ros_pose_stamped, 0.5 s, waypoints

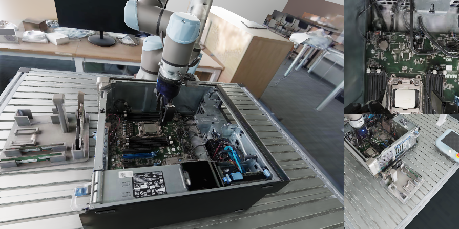R 336 -19 93, -1 0 -100, 100 1 -1, 70. Camera 774 -177 505, -70 31 -64, 22 95 22
pose: {position: {x: 0.3356, y: -0.0194, z: 0.0926}, orientation: {x: -0.705, y: -0.709, z: 0.004, w: 0.004}}
gripper: {position: 0.0699}

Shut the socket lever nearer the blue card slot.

pose: {position: {x: 0.3336, y: -0.0529, z: 0.0407}, orientation: {x: -0.705, y: -0.709, z: 0.005, w: 0.004}}
gripper: {position: 0.0700}
